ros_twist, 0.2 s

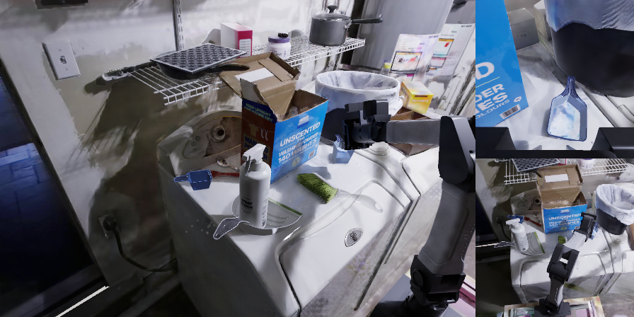R 421 -276 100, 72 -46 -52, -50 -86 6, 29. Camera 17 535 610, 65 -50 -57, -61 -79 1

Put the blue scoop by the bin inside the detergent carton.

twist: {linear: {x: 0.031, y: -0.021, z: -0.029}, angular: {x: -0.01, y: 0.01, z: 0.02}}
gripper: {position: 0.029}
